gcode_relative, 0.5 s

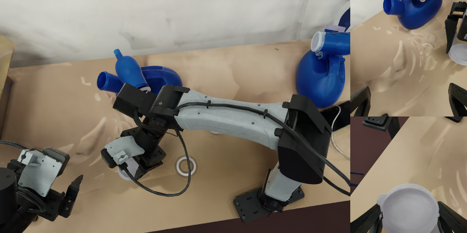R 191 28 138, -26 58 -77, 94 34 -7, 62. L 207 165 240, 60 -42 -68, -68 -71 -17, 88. Camera 3 1 803, 38 -17 -91, -36 -93 3

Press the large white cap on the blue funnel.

T1 G91 G1 X13.5 Y-33.6 Z54.6 A10.9 B11.0 C-10.9 S21.0
T2 G91 G1 X-4.8 Y-47.3 Z3.9 A-1.3 B-17.9 C-10.5 S88.6
